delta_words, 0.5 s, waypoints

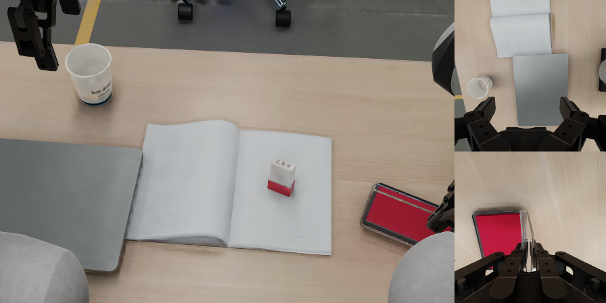R 287 811 484, -37 92 -12, -40 -27 -88, 6. L -194 574 589, 3 100 1, -16 2 -99, 85. Camera 892, 0 81 59, 100 0 0

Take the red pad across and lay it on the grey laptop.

R left 58 up 115 away 26 tipaway 9 cw 1 tipright 5 close 6 L right 65 down 31 away 4 tipnear 2 cw 12 tipright 12 close 17
